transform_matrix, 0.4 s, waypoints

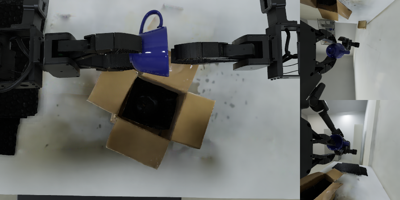R 309 -5 287, -10 99 -14, 8 -13 -99, 33. L 300 71 304, 9 -95 31, 7 32 95, 66. Camera 134 212 925, 13 -25 -96, 5 -96 26
right matrix: 0.992 0.079 -0.096 0.309 0.106 -0.132 0.986 -0.005 0.065 -0.988 -0.139 0.287; gripper: 0.033
left matrix: 0.994 0.073 0.085 0.300 0.058 0.318 -0.946 0.071 -0.096 0.945 0.312 0.304; gripper: 0.066

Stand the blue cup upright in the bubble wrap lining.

right matrix: 0.992 0.079 -0.097 0.307 0.107 -0.129 0.986 0.019 0.065 -0.989 -0.136 0.283; gripper: 0.000
left matrix: 0.994 0.073 0.085 0.300 0.057 0.319 -0.946 0.071 -0.096 0.945 0.313 0.304; gripper: 0.047
